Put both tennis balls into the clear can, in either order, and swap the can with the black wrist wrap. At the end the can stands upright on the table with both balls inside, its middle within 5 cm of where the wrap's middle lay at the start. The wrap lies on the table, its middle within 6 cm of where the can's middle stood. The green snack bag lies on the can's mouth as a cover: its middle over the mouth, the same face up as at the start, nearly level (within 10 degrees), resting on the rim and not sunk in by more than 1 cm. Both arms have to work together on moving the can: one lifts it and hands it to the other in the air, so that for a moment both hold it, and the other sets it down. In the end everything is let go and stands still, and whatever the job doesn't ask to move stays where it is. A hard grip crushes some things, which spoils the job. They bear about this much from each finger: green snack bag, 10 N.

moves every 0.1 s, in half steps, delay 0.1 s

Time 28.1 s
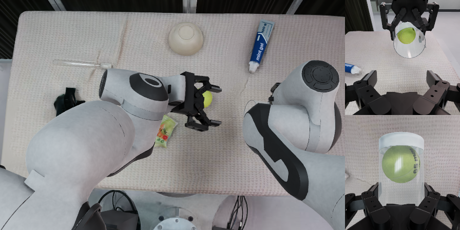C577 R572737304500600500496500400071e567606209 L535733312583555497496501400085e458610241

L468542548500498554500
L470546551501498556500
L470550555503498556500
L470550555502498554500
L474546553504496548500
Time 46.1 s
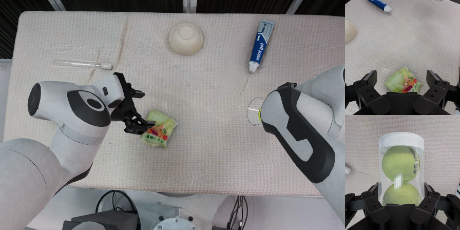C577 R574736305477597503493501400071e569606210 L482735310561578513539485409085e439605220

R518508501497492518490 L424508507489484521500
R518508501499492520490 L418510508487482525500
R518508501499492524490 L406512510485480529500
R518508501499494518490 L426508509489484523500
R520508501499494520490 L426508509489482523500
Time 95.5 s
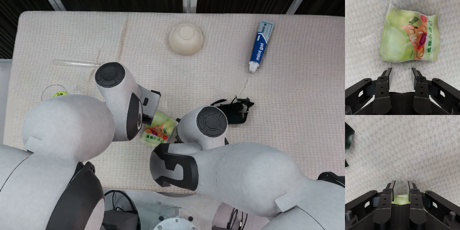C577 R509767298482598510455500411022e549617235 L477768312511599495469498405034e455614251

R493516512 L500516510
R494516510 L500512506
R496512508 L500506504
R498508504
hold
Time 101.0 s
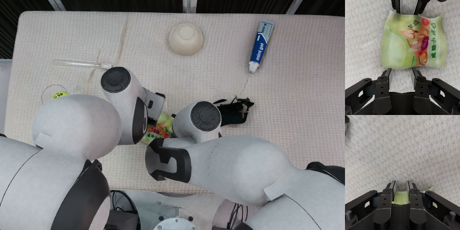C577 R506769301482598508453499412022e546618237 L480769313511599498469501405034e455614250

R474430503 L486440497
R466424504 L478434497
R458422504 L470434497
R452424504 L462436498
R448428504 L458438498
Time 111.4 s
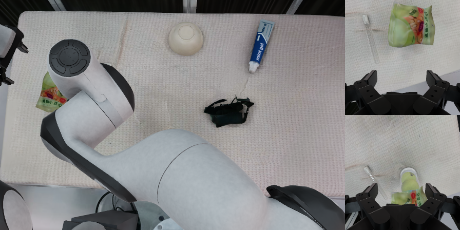C577 R445718314482598509454500411085e536618229 L401719334511599496469499405084e434607235

R494502504
R494502504
R494502504
R496502504
hold
hold
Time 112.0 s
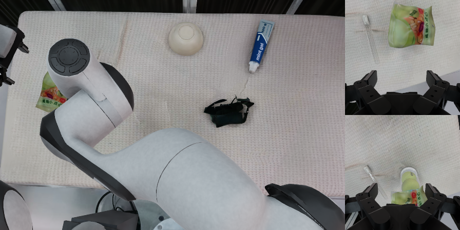C577 R445719314482598509453500411085e535618229 L401719334511599496469499405084e434607235

hold
hold
hold
hold
hold
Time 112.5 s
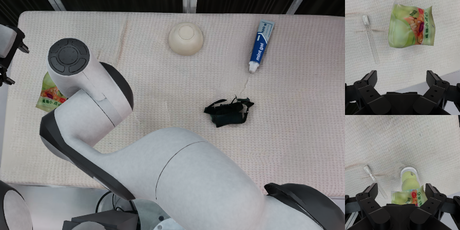C577 R444719315482598509453500411085e535618230 L401719334511599496469499405084e434607235

hold
hold
hold
hold
hold
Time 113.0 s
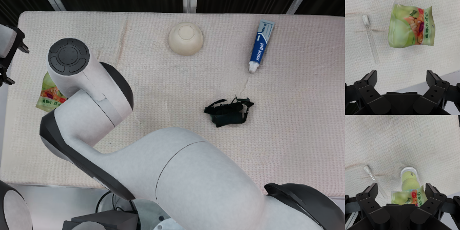C577 R444719315482598509453500411085e535618230 L401719334511599496469499405084e434607235

hold
hold
hold
hold
hold
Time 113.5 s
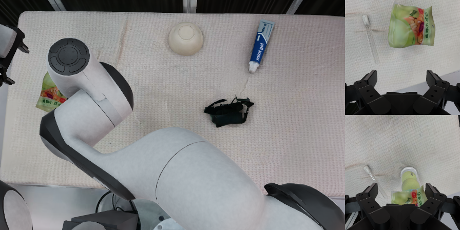C577 R444719315482598509453500411085e535618230 L401719334511599496469499405084e434607235

done
